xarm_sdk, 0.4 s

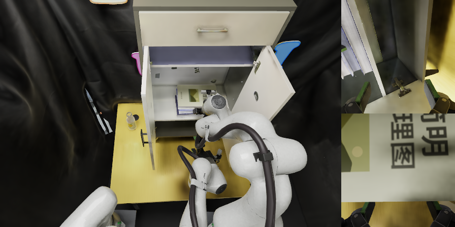R 615 -214 376, 42 2 -91, 5 -100 0, 91. L 447 -152 300, 88 30 -37, -41 5 -91, 91. Camera -88 11 1443, 54 -1 -84, 2 -100 3
right.set_servo_cartesian([614.8, -213.6, 375.9, 179.9, -24.6, 3.2])
right.set_gripper_position(849)
left.set_servo_cartesian([446.7, -151.9, 300.0, -112.3, 9.4, -75.0])
left.set_gripper_position(850)

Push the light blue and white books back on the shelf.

right.set_servo_cartesian([683.1, -207.9, 370.8, 179.8, -24.7, 3.4])
right.set_gripper_position(850)
left.set_servo_cartesian([446.7, -151.9, 300.0, -112.1, 9.4, -74.9])
